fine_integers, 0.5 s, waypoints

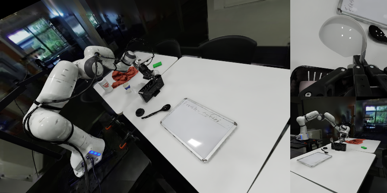R 662 89 133, -9 -79 -61, -97 -6 22, 3. Camera 224 -607 703, 29 71 -64, 67 -63 -39
66249,8926,13326,17600,-14839,6314,317

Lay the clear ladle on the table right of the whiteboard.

65148,8795,15382,17605,-14782,6142,0
